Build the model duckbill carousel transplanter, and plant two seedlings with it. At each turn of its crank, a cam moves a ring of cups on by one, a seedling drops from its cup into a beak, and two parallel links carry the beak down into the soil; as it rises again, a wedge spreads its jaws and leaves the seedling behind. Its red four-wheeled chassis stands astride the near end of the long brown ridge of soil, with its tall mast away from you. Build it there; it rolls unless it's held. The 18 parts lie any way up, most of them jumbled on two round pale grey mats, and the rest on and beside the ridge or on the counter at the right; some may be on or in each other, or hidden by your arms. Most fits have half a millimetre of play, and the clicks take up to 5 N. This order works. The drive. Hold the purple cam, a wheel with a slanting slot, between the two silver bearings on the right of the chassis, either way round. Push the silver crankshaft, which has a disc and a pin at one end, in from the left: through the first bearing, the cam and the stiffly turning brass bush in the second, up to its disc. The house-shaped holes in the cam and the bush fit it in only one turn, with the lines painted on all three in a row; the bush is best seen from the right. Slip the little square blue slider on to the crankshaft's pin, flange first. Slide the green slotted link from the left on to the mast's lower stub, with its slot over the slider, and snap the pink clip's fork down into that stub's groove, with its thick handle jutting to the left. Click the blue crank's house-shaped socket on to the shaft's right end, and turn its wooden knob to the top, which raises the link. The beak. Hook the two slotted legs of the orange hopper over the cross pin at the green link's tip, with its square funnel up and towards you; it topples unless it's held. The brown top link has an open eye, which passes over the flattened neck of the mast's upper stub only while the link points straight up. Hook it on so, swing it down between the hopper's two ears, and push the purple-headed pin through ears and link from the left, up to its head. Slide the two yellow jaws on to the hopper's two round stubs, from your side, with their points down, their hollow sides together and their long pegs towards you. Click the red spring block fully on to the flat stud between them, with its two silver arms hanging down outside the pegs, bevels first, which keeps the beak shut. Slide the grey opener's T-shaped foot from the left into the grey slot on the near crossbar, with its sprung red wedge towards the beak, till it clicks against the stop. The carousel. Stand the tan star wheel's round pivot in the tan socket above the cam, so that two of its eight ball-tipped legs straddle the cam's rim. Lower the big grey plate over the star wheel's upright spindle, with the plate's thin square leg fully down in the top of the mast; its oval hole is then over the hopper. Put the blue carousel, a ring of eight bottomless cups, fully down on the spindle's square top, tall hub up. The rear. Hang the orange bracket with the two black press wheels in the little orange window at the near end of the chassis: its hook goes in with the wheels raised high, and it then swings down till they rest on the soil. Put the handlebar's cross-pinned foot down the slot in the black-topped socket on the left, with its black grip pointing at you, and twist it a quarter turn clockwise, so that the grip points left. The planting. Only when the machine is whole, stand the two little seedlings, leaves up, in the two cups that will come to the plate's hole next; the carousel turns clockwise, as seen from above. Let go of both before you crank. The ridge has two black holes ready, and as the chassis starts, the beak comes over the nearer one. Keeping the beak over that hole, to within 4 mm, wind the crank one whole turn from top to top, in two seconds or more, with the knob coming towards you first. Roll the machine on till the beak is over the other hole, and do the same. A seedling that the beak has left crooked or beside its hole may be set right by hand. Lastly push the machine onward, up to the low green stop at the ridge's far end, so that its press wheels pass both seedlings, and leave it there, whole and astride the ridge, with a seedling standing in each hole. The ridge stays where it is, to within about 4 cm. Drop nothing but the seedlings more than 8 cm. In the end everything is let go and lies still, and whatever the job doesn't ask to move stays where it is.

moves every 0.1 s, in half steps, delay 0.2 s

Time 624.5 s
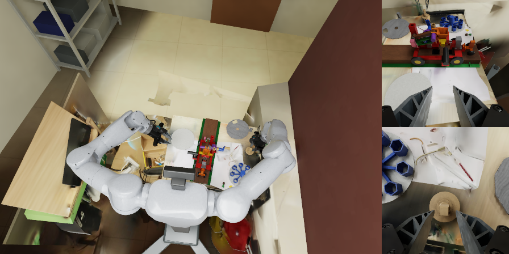C561 R601821390476597497490500599029e595712334 L477791386570571487482500402028e386734334

R499506498
R500504500
R499504498
R497506499
